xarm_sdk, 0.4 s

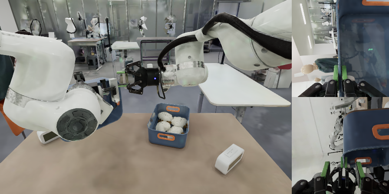R 544 73 344, 2 100 -7, -13 -6 -99, 45. L 482 203 338, 93 32 -16, -13 -11 -99, 4. Camera -89 -43 568, 90 1 -44, 1 -100 -1
right.set_servo_cartesian([543.8, 73.1, 344.2, -93.8, 7.1, -1.6])
right.set_gripper_position(467)
left.set_servo_cartesian([481.7, 202.6, 338.1, -98.9, -3.5, -70.5])
left.set_gripper_position(37)

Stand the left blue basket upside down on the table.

right.set_servo_cartesian([544.0, 72.9, 344.4, -93.7, 7.1, -1.5])
right.set_gripper_position(468)
left.set_servo_cartesian([483.1, 200.7, 341.1, -98.8, -3.9, -70.6])
left.set_gripper_position(2)
